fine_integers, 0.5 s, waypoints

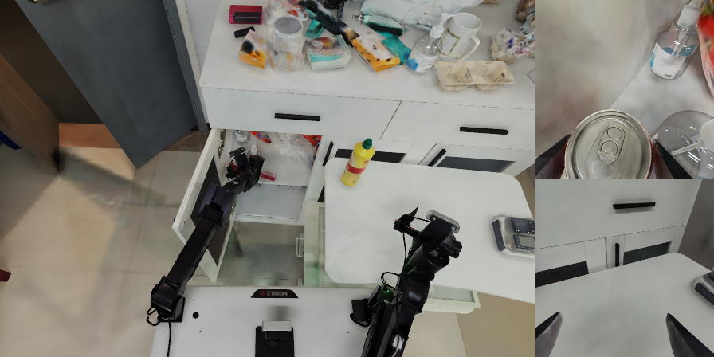R 215 -432 181, 83 -53 -17, -53 -85 0, 87. L 636 153 -192, 76 39 -53, 47 -88 2, 66. Camera -107 41 949, 50 -2 -87, 0 -100 2
21478,-43162,18075,20742,-5954,17528,8749,63555,15289,-19227,-24937,-6292,-13901,6590

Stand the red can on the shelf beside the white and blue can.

21604,-43230,19103,20389,-5897,17893,8780,63443,15658,-19419,-24860,-6303,-13766,7629
